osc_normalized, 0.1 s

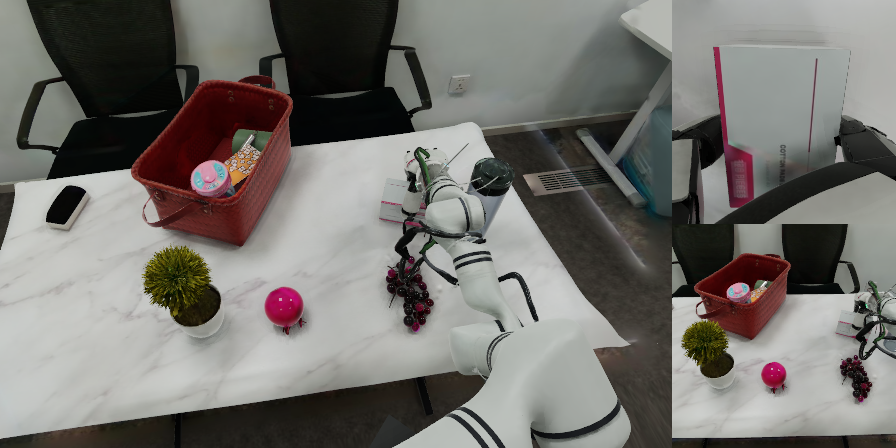R 321 -469 48, -2 1 -100, 32 -95 -2, 72, tips 46 40 153, 45 138 164, 17 89 88, 0 92 82, -18 95 79. Camera 117 220 849, 31 -53 -79, -86 -51 0

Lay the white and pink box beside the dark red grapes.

[0.000, 0.000, 0.051, 0.000, 0.000, 0.000, 0.38, 0.000, 0.000, 0.000, 0.000, 0.000, 0.000, 0.000, 0.000, 0.000, 0.000, 0.000, 0.000, 0.000, 0.000, 0.000]
